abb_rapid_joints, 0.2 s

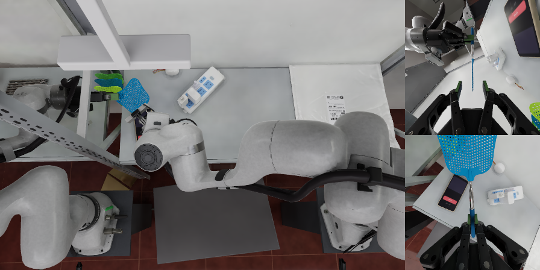R joints 66 36 10 -91 -40 129 60, 280 203 416, 44 4 -90, 59 -77 26, 12. L joints -84 -59 111 -145 -31 122 -108, 392 354 463, 0 -100 1, 43 -1 -90, 59. Camera 19 66 1364, 25 0 -97, -2 -100 0
T_ROB_R: MoveAbsJ [65.7,36.5,9.9,-90.6,-40.4,129.3,60.2], vmax, fine, tool0;
T_ROB_R: g_MoveTo 12.2;
T_ROB_L: MoveAbsJ [-83.7,-59.1,111.1,-145.3,-31.2,122.3,-107.8], vmax, fine, tool0;
T_ROB_L: g_MoveTo 58.6;

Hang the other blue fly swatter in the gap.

T_ROB_R: MoveAbsJ [65.8,36.6,10.0,-89.9,-40.0,127.7,59.6], vmax, fine, tool0;
T_ROB_R: g_MoveTo 0.1;
T_ROB_L: MoveAbsJ [-83.9,-59.0,111.3,-145.2,-31.1,122.4,-107.9], vmax, fine, tool0;
T_ROB_L: g_MoveTo 58.3;
